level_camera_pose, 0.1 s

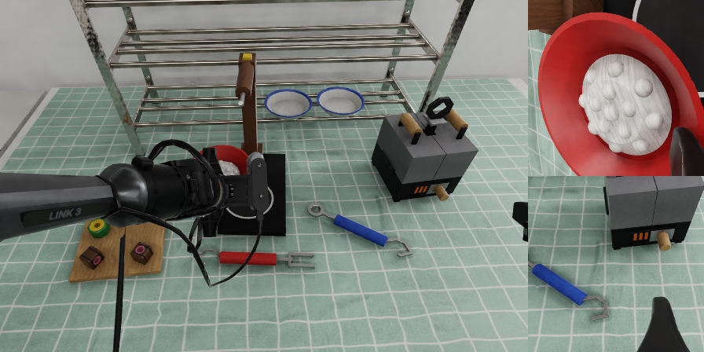R 321 309 236, -2 60 80, 100 0 3, 39. L -87 453 391, 0 76 65, 2 65 -76, 3. Camera 528, 0 72 69, 100 1 0
R580577309498560580600500503039 L478613348500576565502565424003

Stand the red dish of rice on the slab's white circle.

R580578309497561579600501503039 L484615344501577564498564423000
